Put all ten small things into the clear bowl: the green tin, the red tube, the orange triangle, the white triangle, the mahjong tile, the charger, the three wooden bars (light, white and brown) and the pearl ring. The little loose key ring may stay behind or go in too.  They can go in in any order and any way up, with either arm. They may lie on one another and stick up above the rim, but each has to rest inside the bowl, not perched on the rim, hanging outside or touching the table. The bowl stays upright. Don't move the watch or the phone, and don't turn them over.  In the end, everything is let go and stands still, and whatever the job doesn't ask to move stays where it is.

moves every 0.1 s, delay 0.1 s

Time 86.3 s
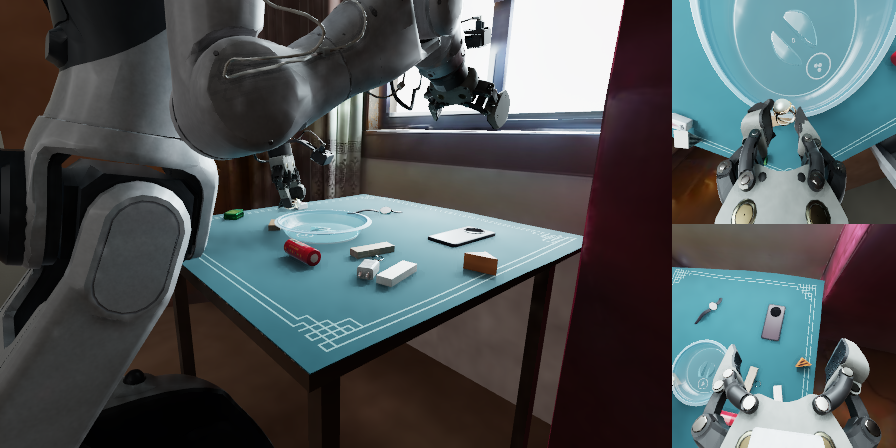C515 R560498434555558559572501431121e471494349 L470548481520598495475500403027e380480492

L514517474500510499490
L507521485500506500490
L503521493500503501490e509500503
L500518500e506498506
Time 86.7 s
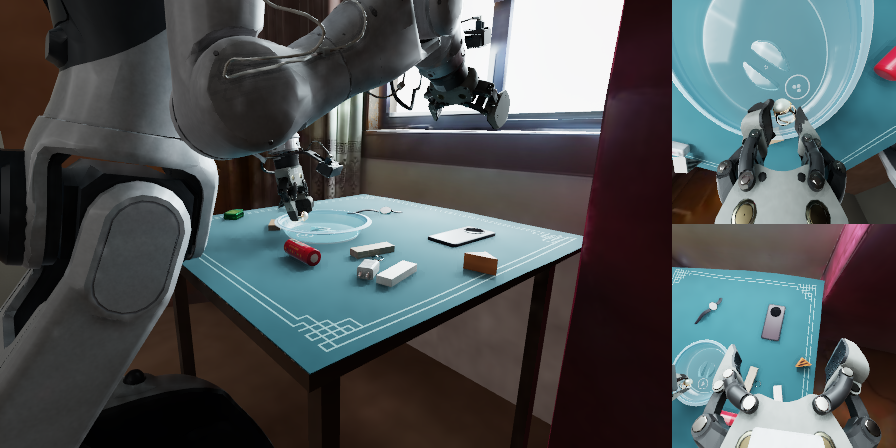C515 R560498434555558559572501431121e471494349 L474555472520598493465500406027e385482490

L500513501
L500507501500500500522
L500502500500500500522
L501500499500501499519
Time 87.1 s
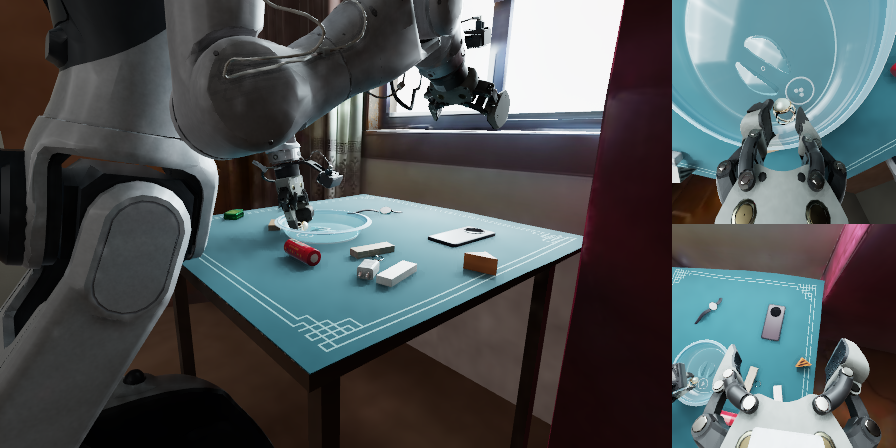C515 R560498434555558559572501431121e471494349 L474559473519598493464500407036e386482491

L501500499500501499505
hold
hold
hold
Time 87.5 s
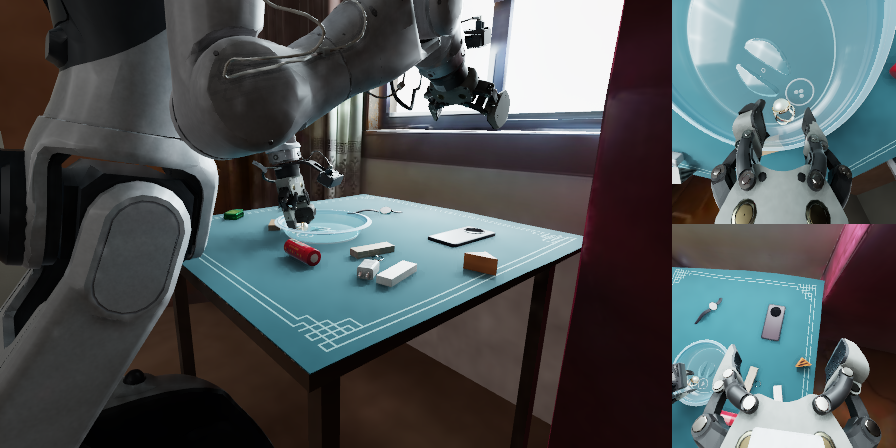C515 R560498434555558559572501431121e471494349 L475559473520598493464500407048e386482491

L499487499
L499474499
L493467507501494503500
L485467515502488506500
L490480511501492503500e496492512
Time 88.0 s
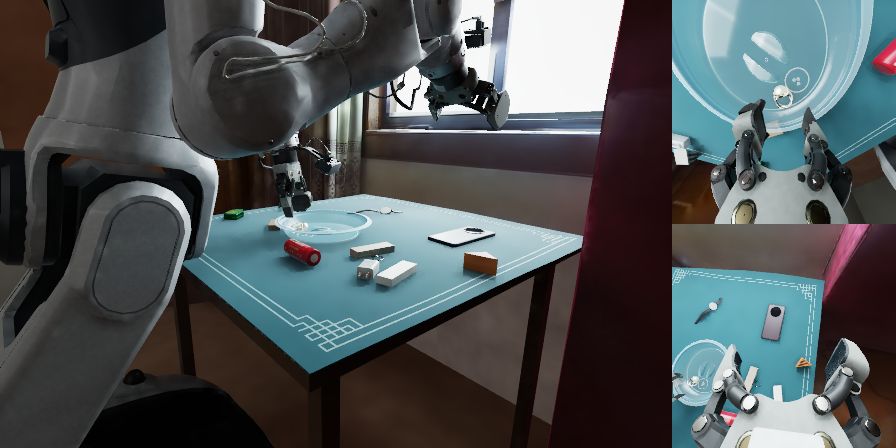C515 R560498434555558559572501431121e471494349 L472550474516599495469500405048e385480493

L497494503e499494509
hold
hold
L501499501
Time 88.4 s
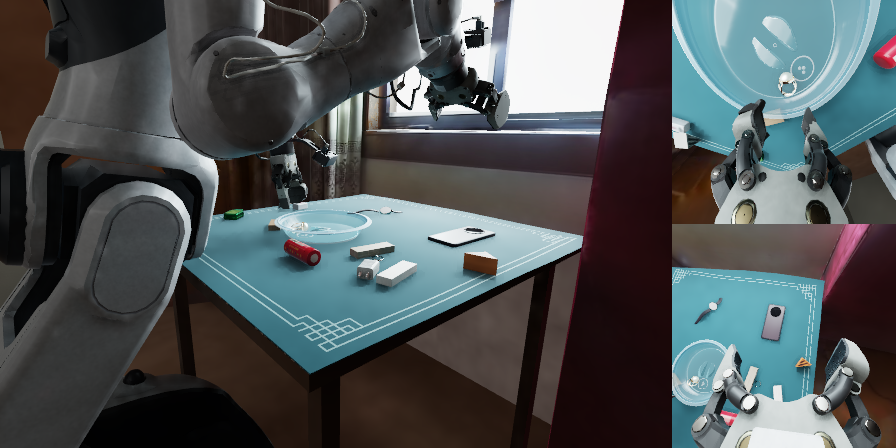C515 R560498434555558559572501431121e471494349 L470547476515599496473500404048e384479495

L501499501
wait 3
L491496508501495502530
L481493515501491505530
L475495519501489506520
L476498518501490506505e489485517
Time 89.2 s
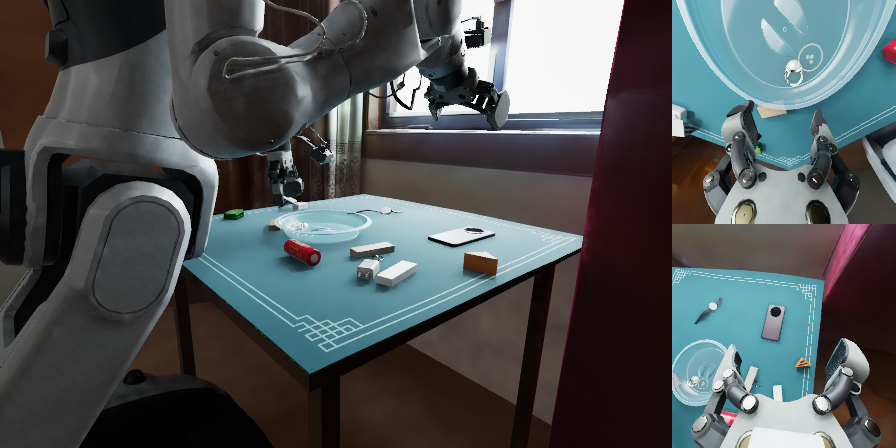C515 R560498434555558559572501431121e471494349 L465545480511599498481500402076e382477497

L482500512500493504500e494484519
L487502512501495503500
L488504509501495503500
L487505508501495504500
